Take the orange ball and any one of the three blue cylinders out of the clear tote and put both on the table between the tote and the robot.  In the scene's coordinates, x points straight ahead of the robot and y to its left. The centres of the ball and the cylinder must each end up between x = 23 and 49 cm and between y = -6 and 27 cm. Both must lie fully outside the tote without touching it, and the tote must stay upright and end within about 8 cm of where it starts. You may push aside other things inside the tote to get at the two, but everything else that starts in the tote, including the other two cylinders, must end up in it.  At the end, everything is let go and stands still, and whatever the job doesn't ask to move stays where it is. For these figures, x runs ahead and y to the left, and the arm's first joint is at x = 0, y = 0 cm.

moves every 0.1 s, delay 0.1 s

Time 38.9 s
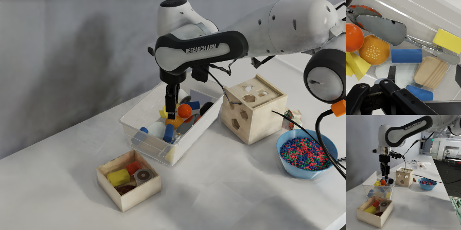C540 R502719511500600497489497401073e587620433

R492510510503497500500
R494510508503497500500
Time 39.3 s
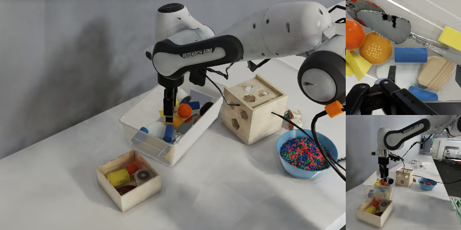C540 R501723512500600498490498401073e585622435

R495509506502498500500
R495509506502498500500
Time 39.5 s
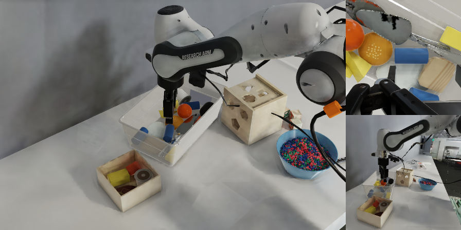C540 R501724512500600498490498401073e585622435

R495508506502498500500
R496505506502498500500
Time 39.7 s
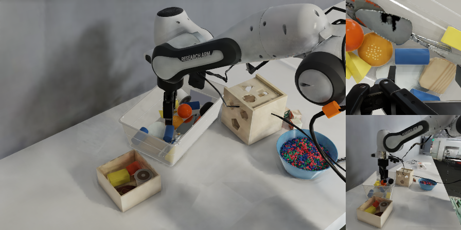C540 R500726512500600498490498401073e584623436

R496502505502498500500
R496500505502498500500
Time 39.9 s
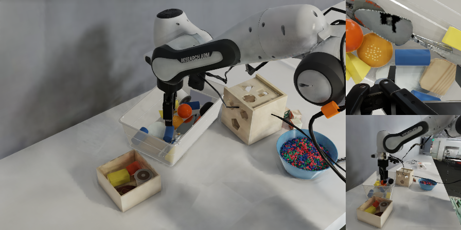C540 R500727512500600498490498401073e584623436

R496499505503498500500
R497499505502498500500
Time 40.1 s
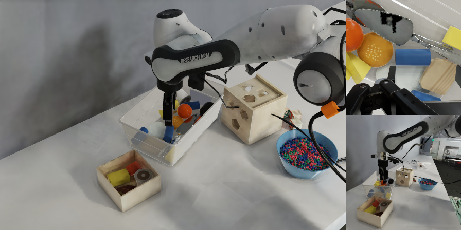C540 R500726513500600498491498400073e584623436

R498500503
R499501502
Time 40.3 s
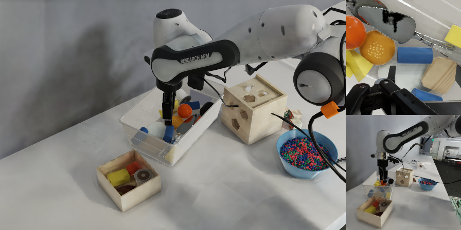C540 R500726513500600499491499400073e584623436

hold
hold
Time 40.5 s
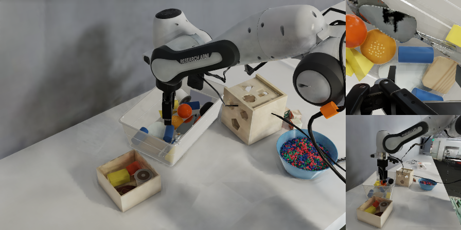C540 R499726514500600500492500400073e584624436

hold
hold
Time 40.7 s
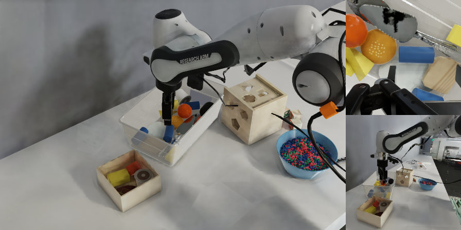C540 R499727514500600500492500400073e584624436

hold
R499513502500501500500
R498523504500502500500
R498526504
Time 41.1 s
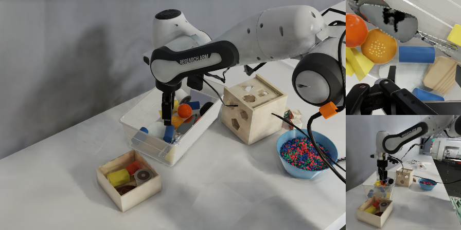C540 R499728514500600500492500400073e583624437

R499528504500503500500
R500525503500503500500
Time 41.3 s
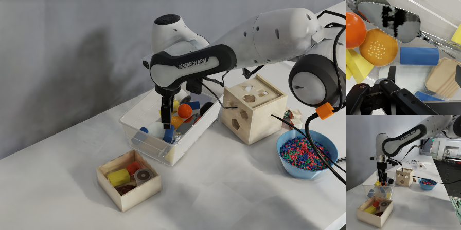C540 R499732515500600500492500400073e582626438

R500521502500504500500
R501517501500504500500
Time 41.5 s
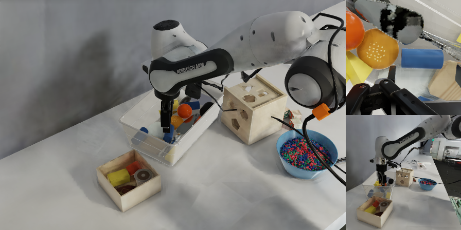C540 R498736515500600500492500400073e581627439

R502512501500504500500
R502510500500504500500
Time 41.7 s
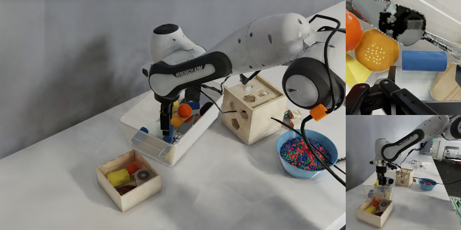C540 R498739515500600500492500400073e580628439

R502509500500504500500
R502509500500504500500
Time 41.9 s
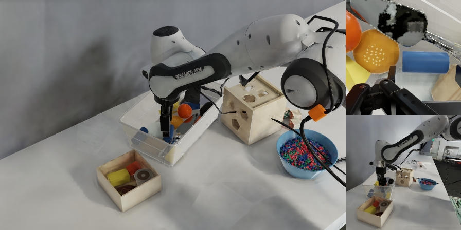C540 R498740515501600500492500400073e579629440

R503510500500504500500
R503509499500504500500
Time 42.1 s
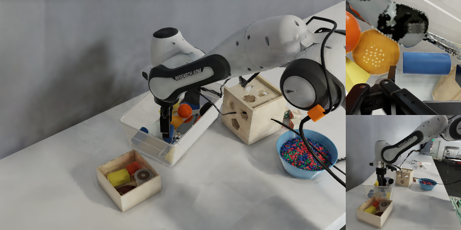C540 R498741515501600500492500400073e579629440

R503506499500504500500
R503504499500504500500
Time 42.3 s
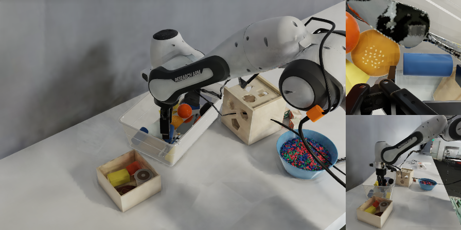C540 R498743515501600500492500400073e579630440

R503501499500504500500
R503501499500504500500
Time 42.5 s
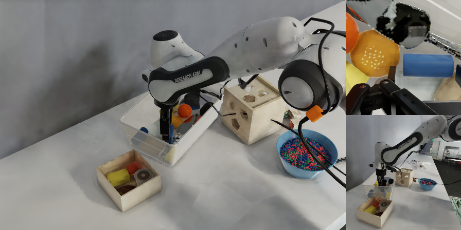C540 R498743515501600500492500400073e579630441

R503500499500504500500
R503500499500504500500
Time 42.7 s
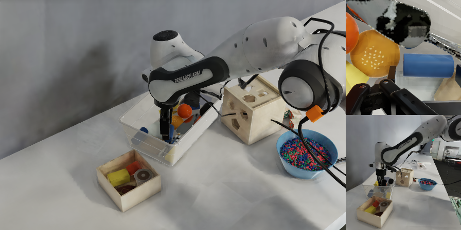C540 R498743515501600500492500400073e578630441

R503500499500503500500
R503500499
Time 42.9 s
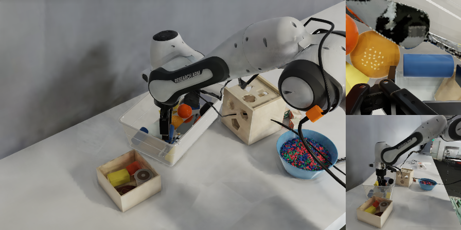C540 R498743515501600500490500400073e578630441

R503500499
R503500498
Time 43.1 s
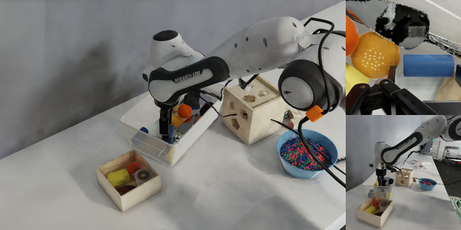C540 R498743516501600500489500401073e579630441

R503500498
R502499498
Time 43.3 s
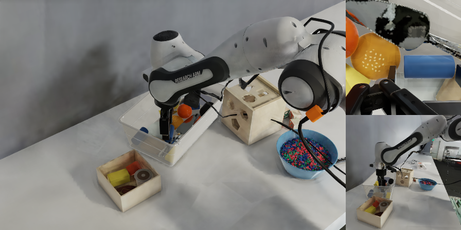C540 R498744516501600500489500401073e579630441

R501499498
R501498498
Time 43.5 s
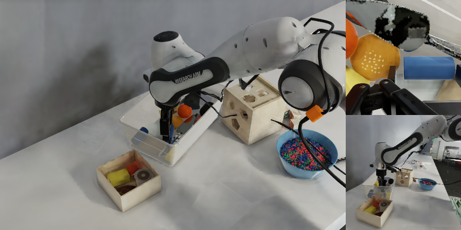C540 R498744516501600500489500401073e579630441

R501498498
R501497498500500501460
R501497499500500501460
